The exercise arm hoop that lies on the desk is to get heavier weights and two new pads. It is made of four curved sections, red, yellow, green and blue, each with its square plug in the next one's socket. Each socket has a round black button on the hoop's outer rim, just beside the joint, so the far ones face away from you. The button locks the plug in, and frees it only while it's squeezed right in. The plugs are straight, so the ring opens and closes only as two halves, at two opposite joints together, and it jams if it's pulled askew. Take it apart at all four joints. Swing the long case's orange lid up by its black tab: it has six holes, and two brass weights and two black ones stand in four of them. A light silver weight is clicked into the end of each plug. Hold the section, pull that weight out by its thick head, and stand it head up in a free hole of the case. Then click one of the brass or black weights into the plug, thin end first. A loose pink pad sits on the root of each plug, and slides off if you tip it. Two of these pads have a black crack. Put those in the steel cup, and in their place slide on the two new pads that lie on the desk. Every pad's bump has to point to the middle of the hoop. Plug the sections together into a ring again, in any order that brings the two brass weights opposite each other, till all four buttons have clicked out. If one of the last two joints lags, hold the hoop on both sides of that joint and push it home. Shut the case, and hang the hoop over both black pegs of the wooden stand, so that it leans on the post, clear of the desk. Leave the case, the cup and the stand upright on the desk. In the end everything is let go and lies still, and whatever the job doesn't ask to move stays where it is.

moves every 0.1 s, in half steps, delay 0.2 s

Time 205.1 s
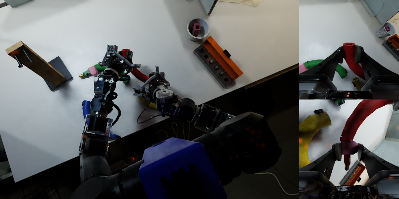C580 R506707305479578559497440580044e566666254 L481697328526558578596475487030e461661236

hold
hold
hold
hold
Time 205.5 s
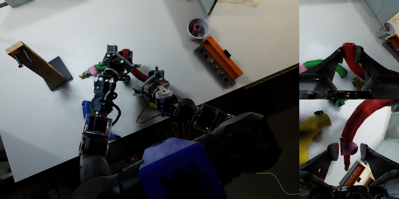C580 R506707305479578559497439579057e566666253 L481697328526558578596475487030e461661236

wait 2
R506480485
R511460470
R517456465498502504500
R523464465495504504500
R545478485490520513500 L489516499490494506490
R561488504485534523500 L477534498479488512490
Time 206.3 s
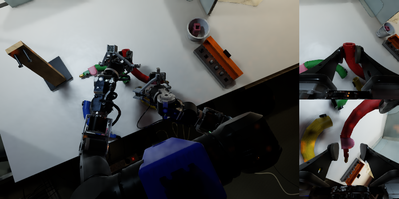C580 R507699300478577559500439579057e568665250 L481697328526558578596475487030e461661236

R587492516482548528500 L464538476469482519490
R595490517480556532500 L464530454464480520490e482494497
R602488519479558534500 L461516420463482518490e464500467
R601488517479558534500 L452512391462486517490
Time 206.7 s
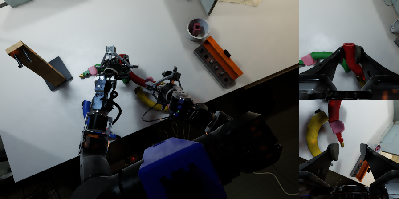C580 R519696301478580556530451582057e575664245 L476704325513572568598482500030e461660236

R603488520480558532500 L443514380466488513490
R602488519479558534500 L445522373467490510490
R596488518482554528500 L441534374468490509490
R588490517485550526500 L438540377471492506490
